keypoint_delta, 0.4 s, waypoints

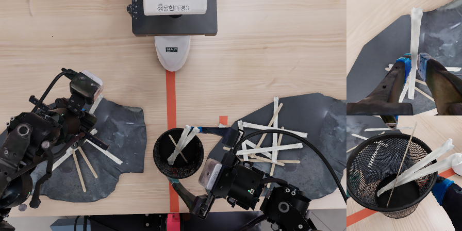R 14 578 -65, -83 40 38, 41 0 91, 87. L -177 640 2, 12 98 15, 85 -3 -53, 8. Camera 706, 0 100 1, 100 0 0

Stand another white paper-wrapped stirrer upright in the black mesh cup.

R500500500517500537483500463 L493463482526487532535489528
